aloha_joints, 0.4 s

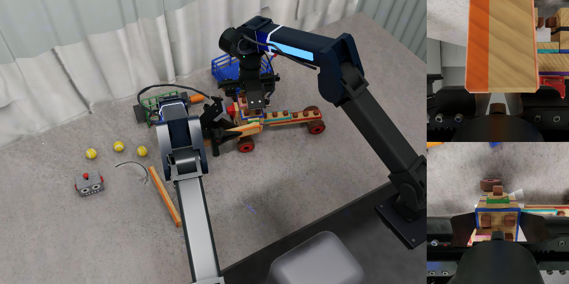R joints 14 150 134 -73 1 -145, 489 -138 126, 0 0 -100, -37 -93 0, 63. L joints -18 162 128 -62 72 99, 412 -56 118, -34 -89 -30, 93 -36 1, 15. Camera -169 354 1037, 51 -29 -81, -51 -86 -1
[-0.307, 2.819, 2.236, -1.082, 1.256, 1.730, 0.18, 0.245, 2.618, 2.334, -1.270, 0.017, -2.523, 0.75]

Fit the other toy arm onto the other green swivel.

[-0.309, 2.831, 2.260, -1.105, 1.263, 1.739, 0.36, 0.249, 2.627, 2.353, -1.277, 0.020, -2.519, 0.93]
